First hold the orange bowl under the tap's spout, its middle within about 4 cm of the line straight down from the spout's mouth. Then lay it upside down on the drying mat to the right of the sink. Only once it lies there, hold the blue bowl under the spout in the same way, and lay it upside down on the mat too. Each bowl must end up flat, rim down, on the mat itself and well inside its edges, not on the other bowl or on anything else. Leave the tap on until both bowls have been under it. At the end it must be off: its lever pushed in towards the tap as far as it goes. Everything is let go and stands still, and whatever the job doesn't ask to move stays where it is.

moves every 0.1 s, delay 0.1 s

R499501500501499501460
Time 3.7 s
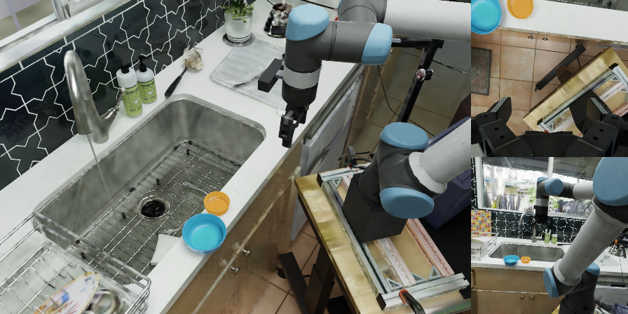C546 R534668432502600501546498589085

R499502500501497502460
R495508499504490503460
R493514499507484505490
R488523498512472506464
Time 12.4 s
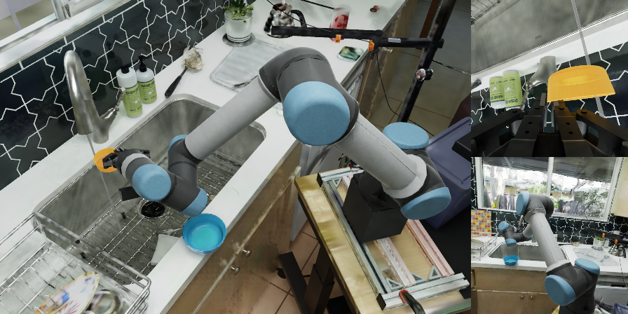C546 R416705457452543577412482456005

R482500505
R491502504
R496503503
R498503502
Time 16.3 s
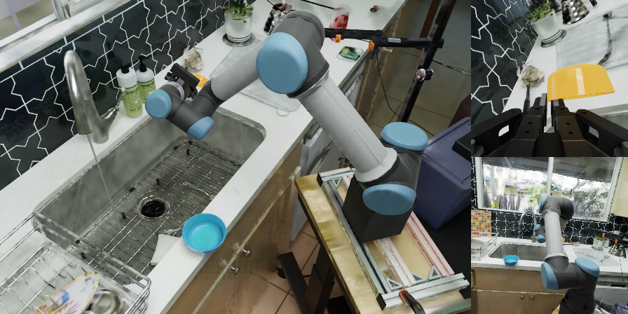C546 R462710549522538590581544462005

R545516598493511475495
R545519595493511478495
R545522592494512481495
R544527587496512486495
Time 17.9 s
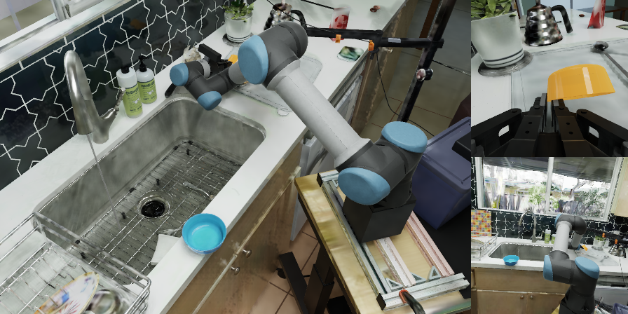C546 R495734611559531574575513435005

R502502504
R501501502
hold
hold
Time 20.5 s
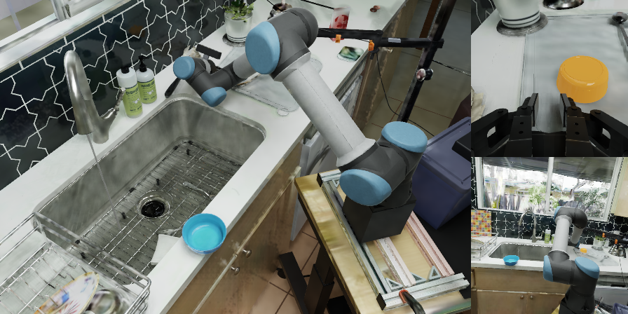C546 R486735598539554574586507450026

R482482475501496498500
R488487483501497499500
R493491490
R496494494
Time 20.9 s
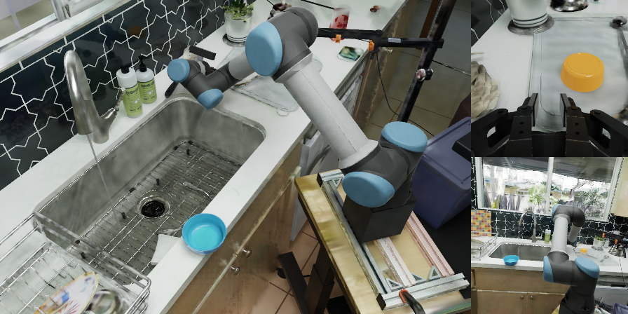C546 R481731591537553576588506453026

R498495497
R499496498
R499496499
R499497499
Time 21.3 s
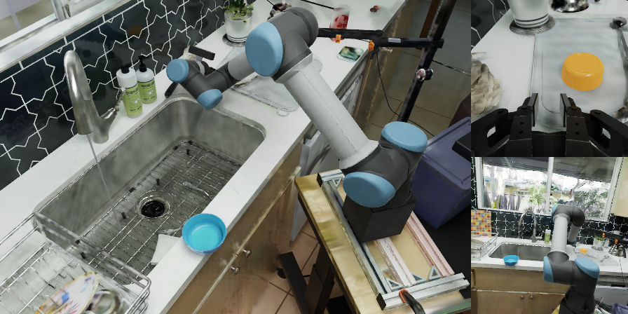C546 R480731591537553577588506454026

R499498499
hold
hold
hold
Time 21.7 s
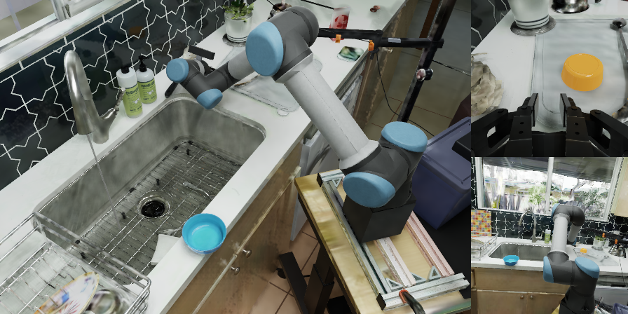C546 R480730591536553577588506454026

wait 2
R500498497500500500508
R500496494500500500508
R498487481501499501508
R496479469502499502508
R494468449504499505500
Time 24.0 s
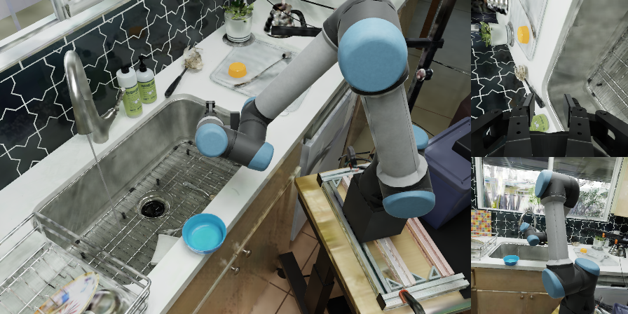C546 R481706486491550586487585449034

R512487378488514556500
R512489379486514556500
R513491381485514555500
R517501387485513553500
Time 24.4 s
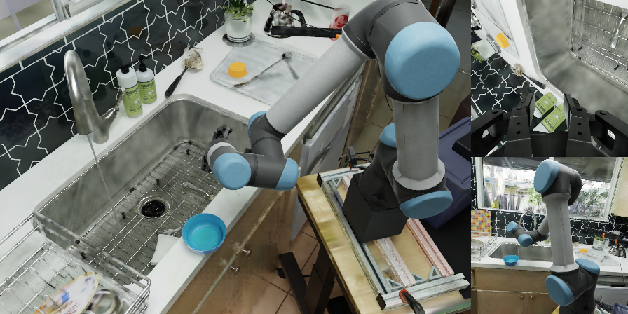C546 R483702456477550583444563446034

R520510394485513552500
R524523403486512551500
R528533410488511550500
R531542416488510549500
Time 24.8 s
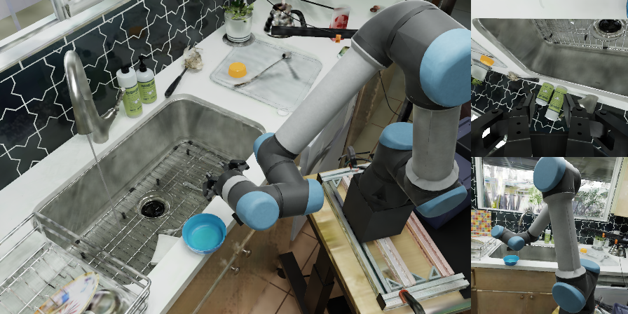C546 R487704434466547581421531448034

R533547420488509548500
R531546429488507543500
R528543437489505539500
R521533452491503529500
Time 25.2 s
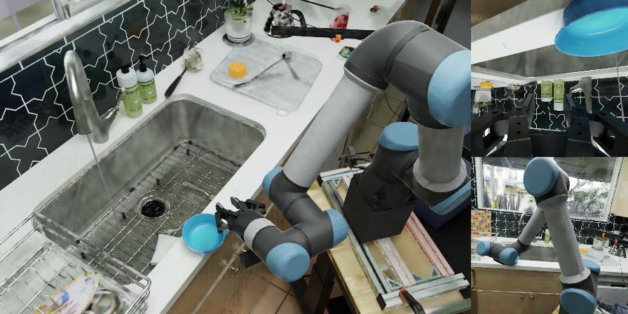C546 R494714414455539580412492454034

R515525465493502522500
R509516479496501513500
R505510488498501507500
R502506494499500504500
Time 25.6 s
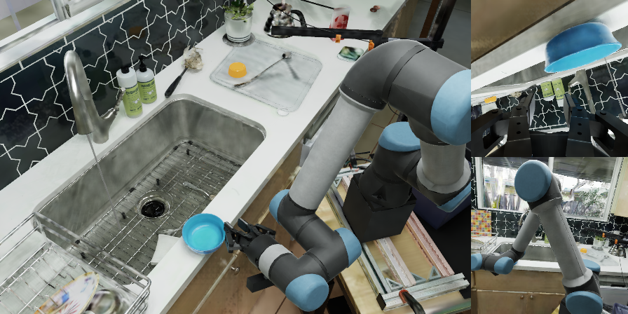C546 R498720405449533579415471457034

R501504497
R500503498
R500502499
R500502500
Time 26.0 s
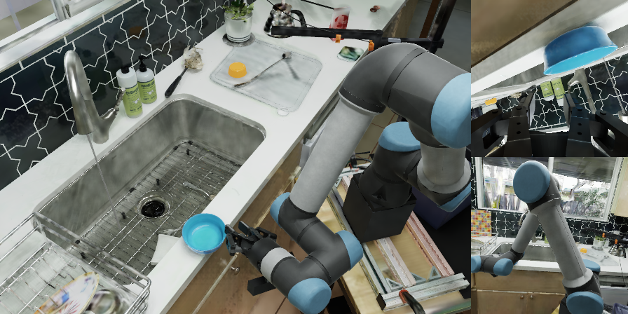C546 R498721404448532579415469457034

hold
hold
hold
hold
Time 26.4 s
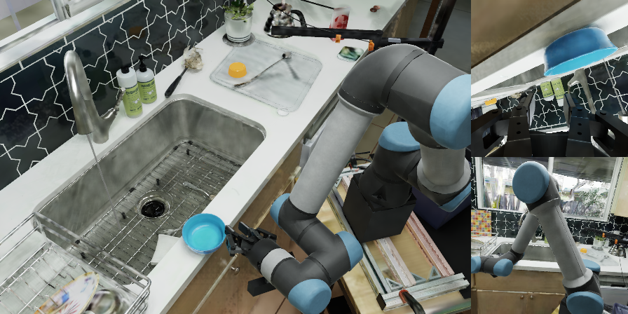C546 R498721404448532579415469457034

hold
R499501502
R498503504
R493508512
R488513519
R484517525
R481520529
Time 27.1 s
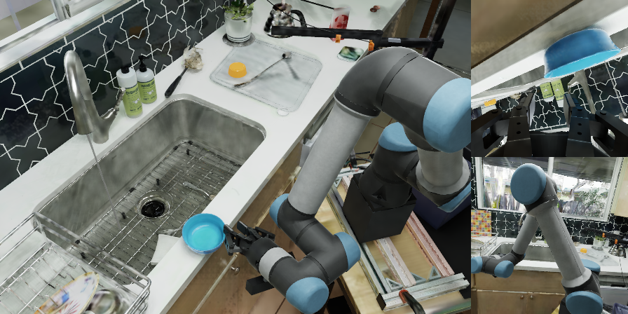C546 R496724406448532579415469457034

R482520529
R483519528
R485517525
R486515522
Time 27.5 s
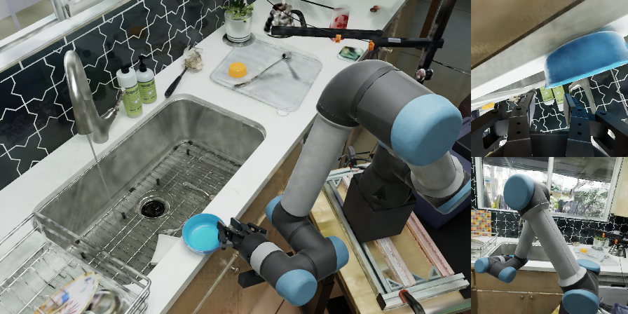C546 R492728413448532579415469457034

R490511517
R492508513
R495505508
R496503505
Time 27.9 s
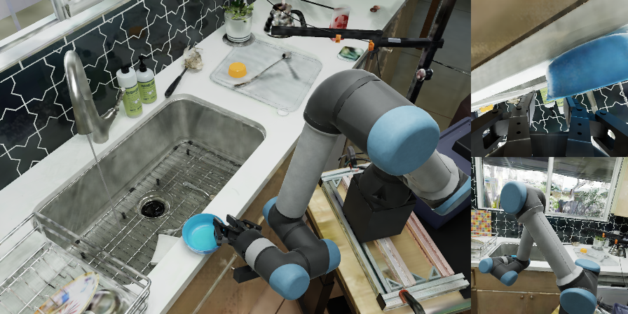C546 R490731417448532579415469457034

R498502503
R498501502
hold
hold
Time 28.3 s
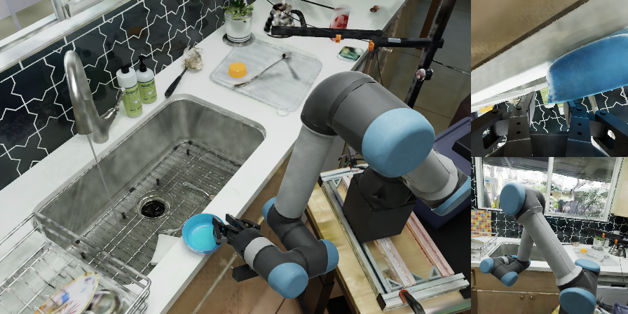C546 R489731418448532579415469457034

hold
hold
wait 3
R500500499500500500466
R501500499500500500466
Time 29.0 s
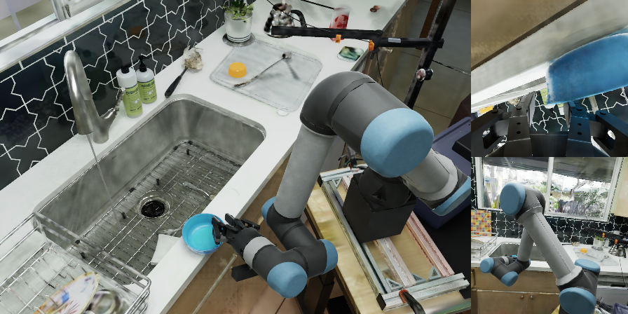C546 R489731418448532579415469457034

R501500499500500499466
R501499500
R500499500500500500481
R500498500500500500495
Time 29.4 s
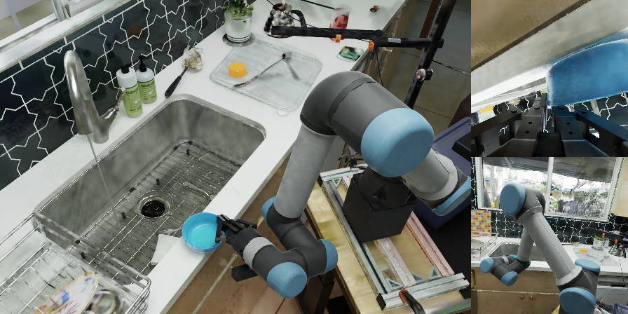C546 R489731418448533579415469457005

R500496500500500500495
R500493500500500500495
R500482500
R500471500
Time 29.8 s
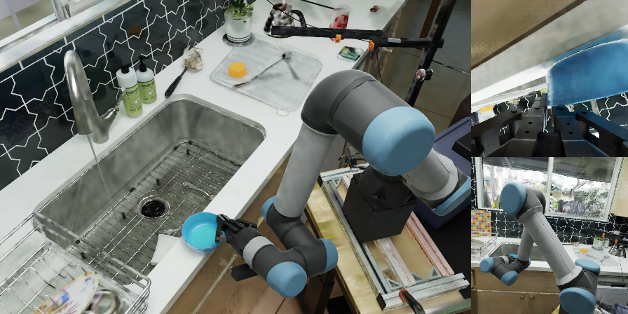C546 R489730418448533579415470457005

R493461504
R487453508
R468456519
R451461529
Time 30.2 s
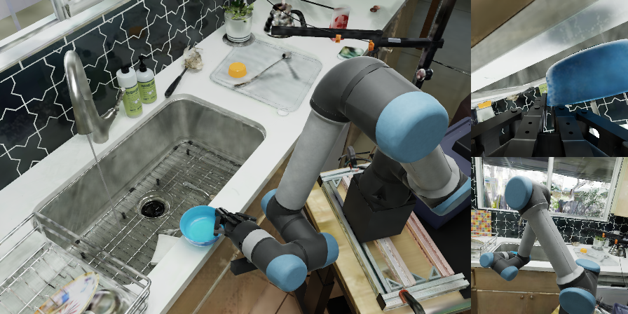C546 R487721419448533579415470457005

R433468539
R420474547
R412478552
R407481555
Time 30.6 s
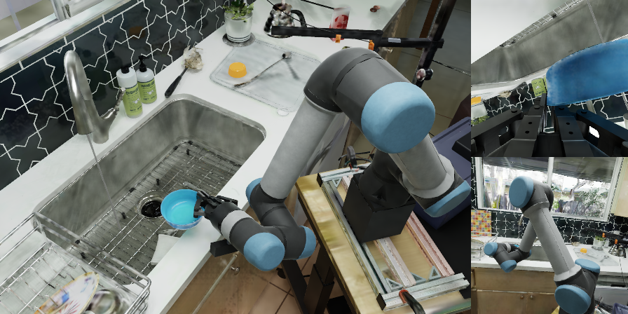C546 R474714426448533579415470457005

R405483557
R404484558
R403485558
R403485559
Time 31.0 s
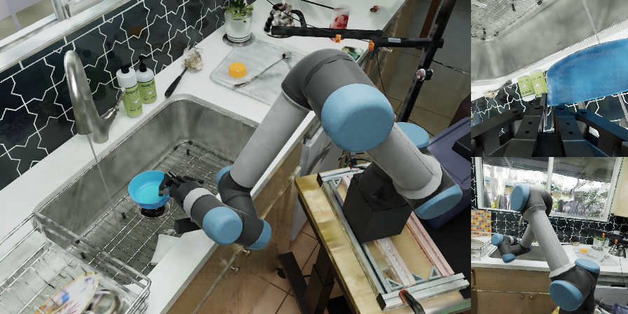C546 R448709441448533579415469457005

R405485558
R407486557
R421488549
R433491542
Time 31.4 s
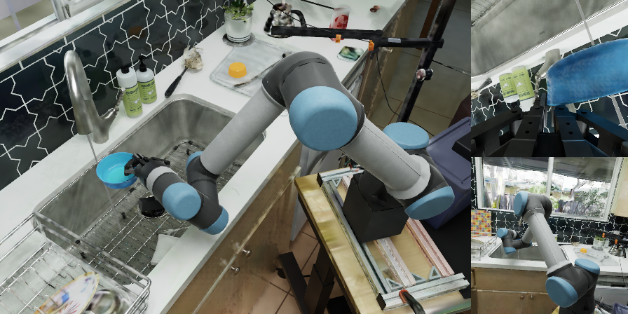C546 R426705455448533579415469457005

R454495530
R470498520
R483500512
R491501507
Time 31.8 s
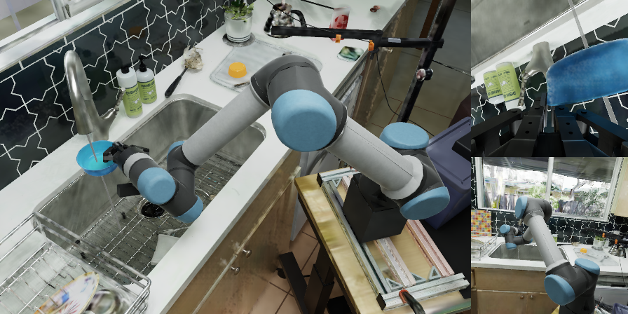C546 R415703461448533579415469457005

R496502504
R498503503
R499503502
R500503501
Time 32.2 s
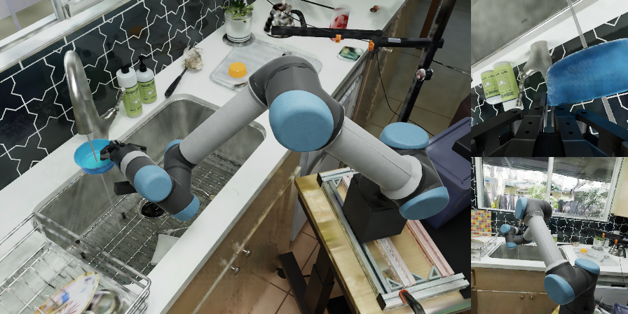C546 R414703462448533579415469457005

hold
hold
hold
hold
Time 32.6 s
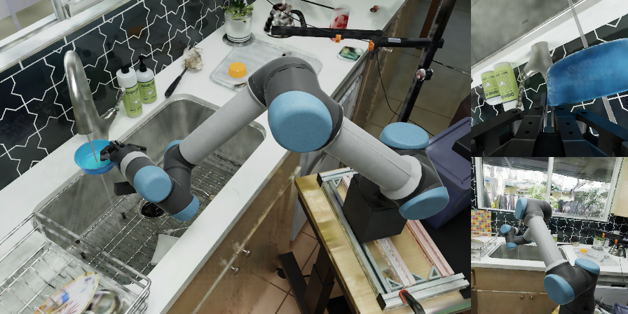C546 R414704462448533579415470457005

hold
R502499501501500499495
R503499502502500497495
R510499507507499489495
R515499511511497481495
R525498519518495469495
R533497525523493459495
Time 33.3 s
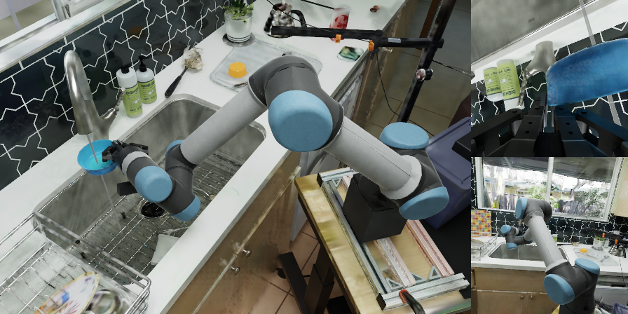C546 R417704464451533580413482454005

R540496531526492450495
R544496534528491444495
R546495536527490440495
R548495537527490438495
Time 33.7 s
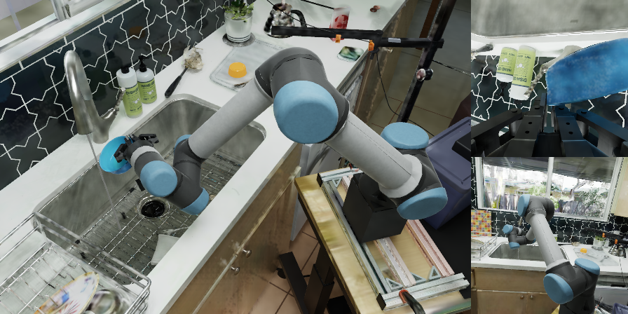C546 R426704471459535585419528449005

R548495537525489436495
R549495537523489435495
R549496537520488434495
R549496537518488434495
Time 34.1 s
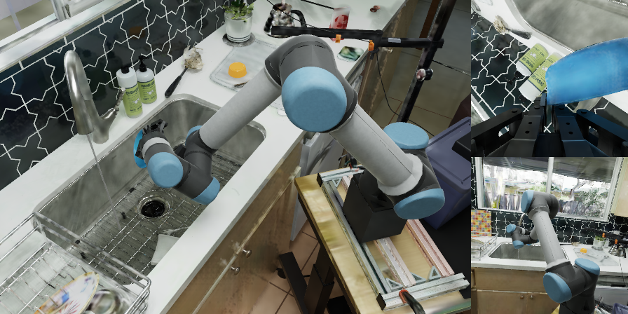C546 R436704479470536588446570453005

R549496538516488433495
R549496538514487433495
R550497541511489435495
R551497544509490438495
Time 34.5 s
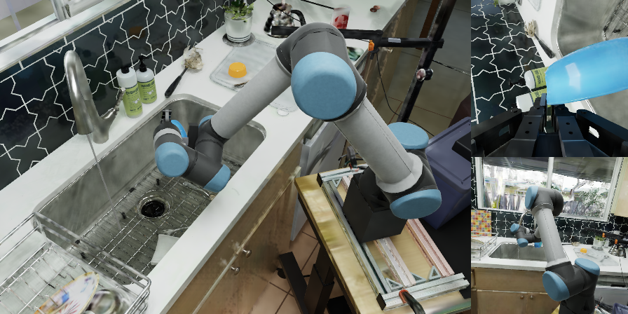C546 R448704487481538591498592461005

R555500552506494445495
R558502560504498451495
R561505569502502458495
R564507577501506464495
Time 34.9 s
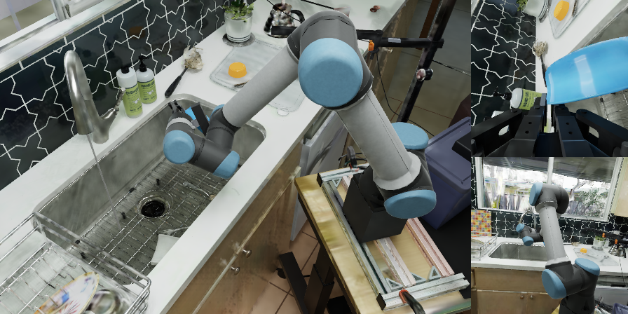C546 R463705501497539592547582467005

R566508582500509468495
R567509585499511471495
R568510587497512472495
R569510587496512473495
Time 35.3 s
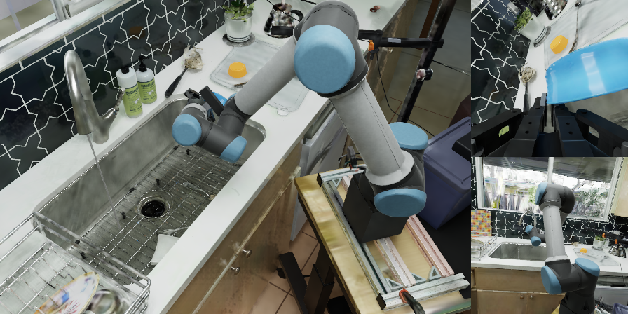C546 R479707521514538591564567462005

R569511587495512473495
R569511587494512474495
R569512587493512474495
R568513587492512475495
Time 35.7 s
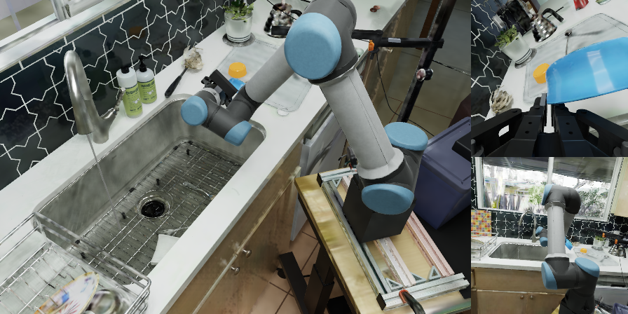C546 R495710542531537588573550453005

R565517586492513478495
R562520584493513481495
R557526582495513486495
R552530579497513490495
